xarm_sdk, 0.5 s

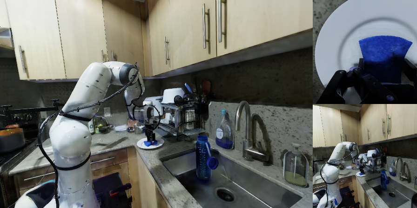R 483 371 17, 0 3 -100, 1 100 3, 67. Camera 77 -565 453, 46 88 -12, 88 -47 -7
arm.set_servo_cartesian([483.2, 371.0, 16.7, 178.3, -0.1, 179.6])
arm.set_gripper_position(668)

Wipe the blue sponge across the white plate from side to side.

arm.set_servo_cartesian([483.4, 371.2, 56.7, 180.1, 0.1, 178.9])
arm.set_gripper_position(850)
